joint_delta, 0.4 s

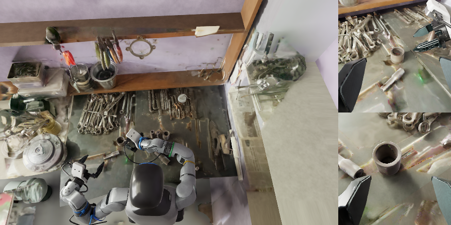R joints -81 -16 60 8 84 42 -21, 313 138 74, 42 68 -60, 85 -52 0, 69. L joints 16 46 94 -44 -37 81 -79, 164 273 195, 89 -38 -27, -39 -92 3, 82. Camera -105 -47 1119, 49 -2 -87, -1 -100 2

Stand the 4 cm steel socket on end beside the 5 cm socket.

R452631473631581530346501
